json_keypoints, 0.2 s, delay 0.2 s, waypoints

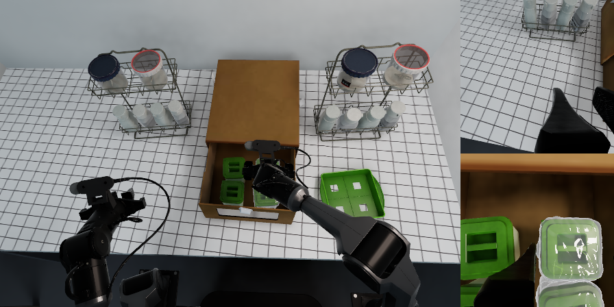R 355 -2 107, 49 -1 -87, -1 -100 0, 87. L 199 359 254, 68 19 -71, 27 -96 -1, 35. Camera 1 7 915, 44 12 -89, 10 -99 -9
{"right": {"points": [295.6, -1.3, 211.2, 355.4, 51.6, 106.9, 354.3, -55.6, 107.0]}, "left": {"points": [117.6, 335.6, 339.0, 206.4, 331.9, 253.8, 191.8, 385.1, 254.2]}}

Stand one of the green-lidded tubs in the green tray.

{"right": {"points": [302.9, -1.6, 190.9, 362.5, 52.7, 87.0, 362.1, -54.9, 86.2]}, "left": {"points": [117.9, 335.5, 338.5, 206.5, 331.3, 253.2, 192.3, 383.9, 253.3]}}
